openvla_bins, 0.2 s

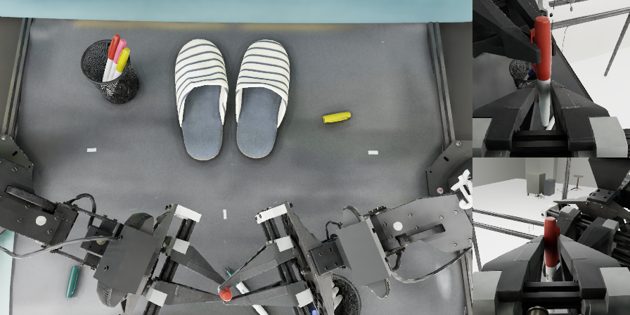R -6 154 480, -93 31 -18, -35 -92 19, 11. L -22 165 522, 88 42 21, -36 90 -26, 10. Camera 784, -1 -28 -96

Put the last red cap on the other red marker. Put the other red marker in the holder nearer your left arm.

129 128 128 128 128 128 0 129 128 128 128 128 128 0
